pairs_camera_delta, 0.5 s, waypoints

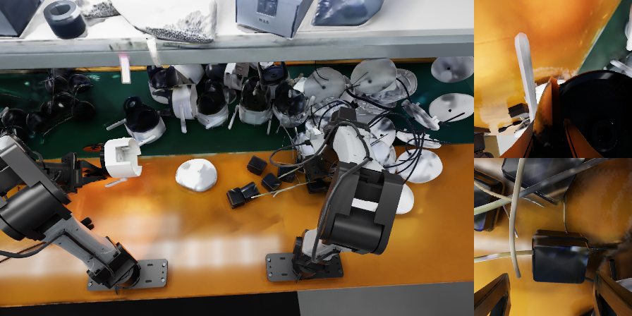R 235 52 855, -5 44 90, 97 -18 14, 60. L -373 47 802, 65 7 75, -13 -97 20, 17. Camera 829, 1 -51 -86

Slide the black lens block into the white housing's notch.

R: position x=+6 y=+11 z=+22 rotation rx=-3.6 ry=+2.6 rz=+1.9 | L: position x=+0 y=+0 z=+0 rotation rx=+0.1 ry=+0.0 rz=+0.0 grip=-17
